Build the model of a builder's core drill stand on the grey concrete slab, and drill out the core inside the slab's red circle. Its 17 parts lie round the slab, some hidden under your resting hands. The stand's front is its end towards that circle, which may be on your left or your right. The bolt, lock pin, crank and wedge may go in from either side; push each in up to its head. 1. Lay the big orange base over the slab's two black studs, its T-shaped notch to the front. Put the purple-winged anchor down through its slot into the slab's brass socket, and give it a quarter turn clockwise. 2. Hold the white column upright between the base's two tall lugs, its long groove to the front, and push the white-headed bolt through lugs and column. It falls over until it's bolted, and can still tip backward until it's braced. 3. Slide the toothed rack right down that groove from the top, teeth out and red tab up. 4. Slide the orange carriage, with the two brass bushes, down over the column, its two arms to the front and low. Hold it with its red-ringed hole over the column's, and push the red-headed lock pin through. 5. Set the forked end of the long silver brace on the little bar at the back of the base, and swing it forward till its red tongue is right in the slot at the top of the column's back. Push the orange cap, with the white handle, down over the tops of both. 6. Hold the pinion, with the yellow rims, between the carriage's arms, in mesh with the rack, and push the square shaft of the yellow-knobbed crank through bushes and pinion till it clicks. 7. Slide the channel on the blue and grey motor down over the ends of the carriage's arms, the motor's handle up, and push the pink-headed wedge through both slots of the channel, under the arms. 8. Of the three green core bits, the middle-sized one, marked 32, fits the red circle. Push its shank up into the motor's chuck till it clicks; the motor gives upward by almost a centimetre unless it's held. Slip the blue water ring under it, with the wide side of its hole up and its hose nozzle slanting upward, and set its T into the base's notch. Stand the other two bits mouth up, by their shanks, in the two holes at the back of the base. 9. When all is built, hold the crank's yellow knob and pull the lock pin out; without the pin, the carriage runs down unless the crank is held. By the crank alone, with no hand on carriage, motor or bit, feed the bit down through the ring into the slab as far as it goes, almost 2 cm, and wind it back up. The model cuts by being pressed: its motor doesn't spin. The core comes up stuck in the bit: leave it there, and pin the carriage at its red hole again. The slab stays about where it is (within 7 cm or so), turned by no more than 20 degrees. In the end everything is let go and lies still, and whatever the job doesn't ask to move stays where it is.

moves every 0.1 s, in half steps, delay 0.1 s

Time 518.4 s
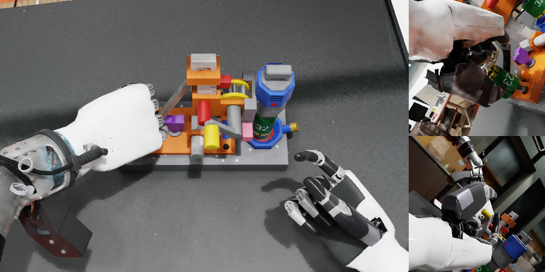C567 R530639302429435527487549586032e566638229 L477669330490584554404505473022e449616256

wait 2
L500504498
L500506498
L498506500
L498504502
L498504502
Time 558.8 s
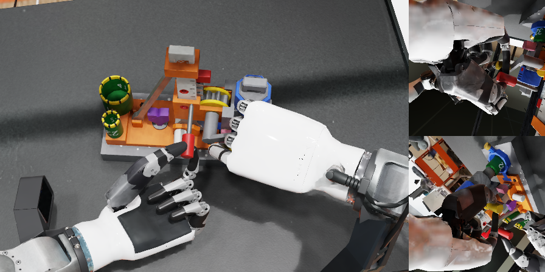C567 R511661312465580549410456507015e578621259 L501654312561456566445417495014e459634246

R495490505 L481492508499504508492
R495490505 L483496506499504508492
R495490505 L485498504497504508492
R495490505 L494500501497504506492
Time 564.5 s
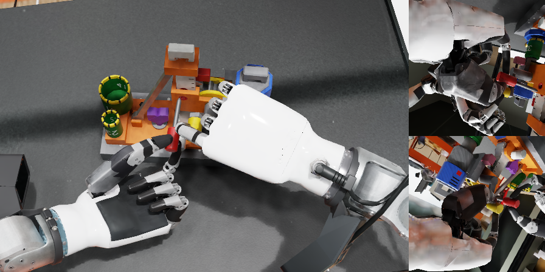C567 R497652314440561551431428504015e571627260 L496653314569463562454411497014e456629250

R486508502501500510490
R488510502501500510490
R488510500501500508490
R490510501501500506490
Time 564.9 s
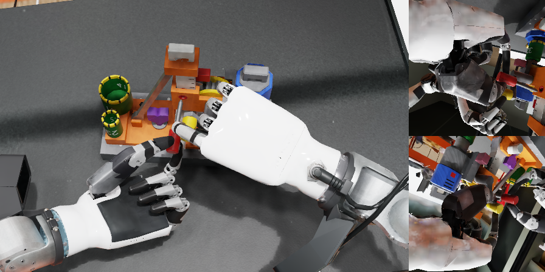C567 R495652314435556552436423504015e569628259 L496654314569463562455411498014e456629250

R492510501
R494510499502500502490
R496510499
R496510499
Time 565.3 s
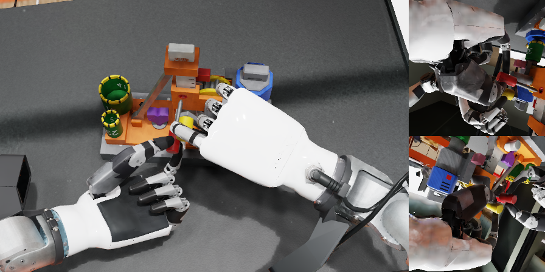C567 R495652314433553552439421503015e568629259 L496654314569463562455411497014e456629250

R496510499
R496510499
R496508499
R498508500
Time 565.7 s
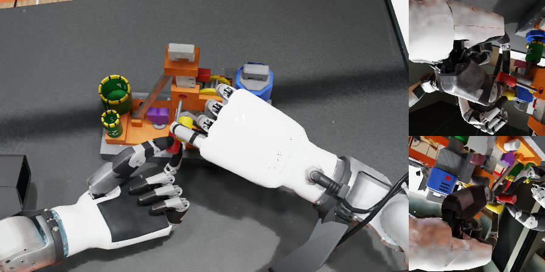C567 R495652314433553552439420503015e568629259 L496654314569463562455411497014e456629250

R498508500
R498508500
R498510500
R498510500
R498510500
R498510500
R498508500
R496510499 L500500502
R494510499
R492512501 L500500502496500499492
R492512501 L499498504
R492512501 L499492506
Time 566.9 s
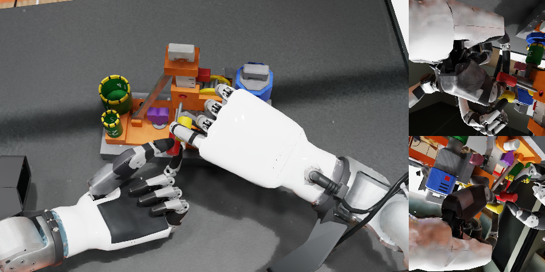C567 R494652314433553552440420503015e568629259 L497655313570465562456410500014e456629250

R492512499 L499488508499498496492
R494512499 L499492506
R496510499 L499494504
R496510499 L500496502
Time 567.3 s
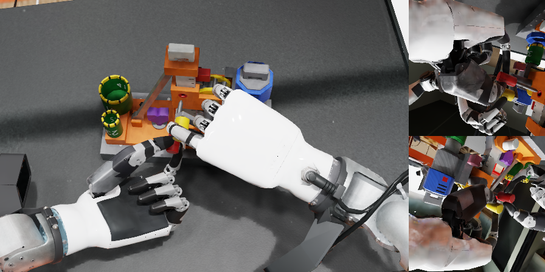C567 R494653314433553552440420503015e567629259 L496654314569465563455411500014e456629251

R496510499 L500496502
R496510499 L500496502
R496510499
R496510499
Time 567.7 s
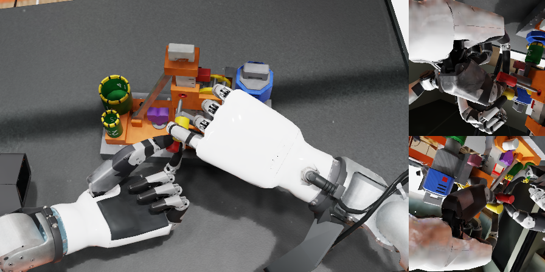C567 R494653314433553552440420503015e567629259 L496654314569465563454411500014e456629251

R496510499
R496510499
R496510499
R496510499
R496510499
R496510499
R496510499
R496510499
R496510499 L500500502500502498492
R496510499 L499500506
R496510499 L502508502
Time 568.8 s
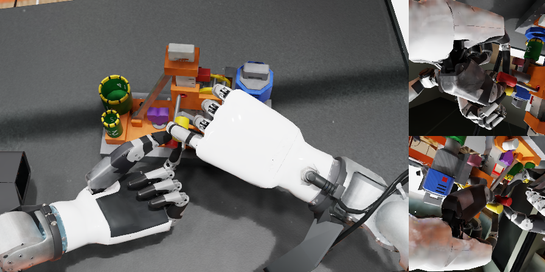C567 R494653314433553552440420503015e567629260 L496652315568462563452412499014e456628252

R496510499 L504512502
R496510499 L503510504
R496510499 L503510506
R496510498 L503508506
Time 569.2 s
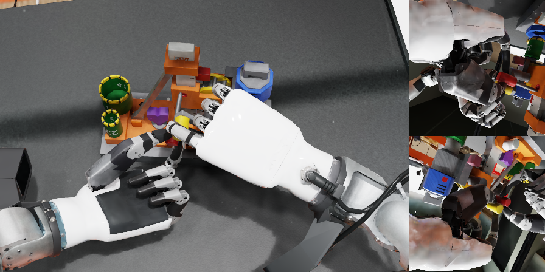C567 R494653315433552553440420503015e567629260 L496652315568462563451413500014e456626254

R496510498 L503508508
R497512496 L503508510
R495512495497498496490 L505510511
R495514493497498494490 L503510510
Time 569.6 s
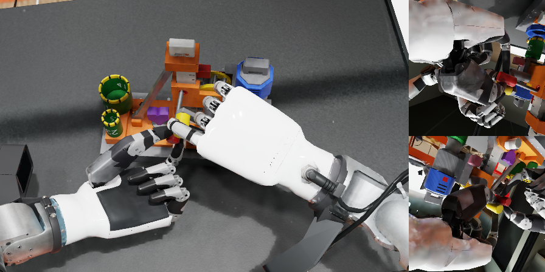C567 R494652315433552554440420503015e567629260 L497652316568462563451413501014e456624257

R495514493497498494490 L502508512
R495514491497498494490 L503508510501498506492
R497514494497498496490 L501502506
R497514494
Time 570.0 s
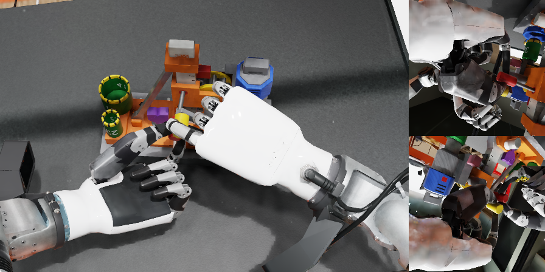C567 R494652315434553553439421503015e567629260 L497653317569464563452412501014e457622258

R497512494
R497512494
R497512494
R497512494
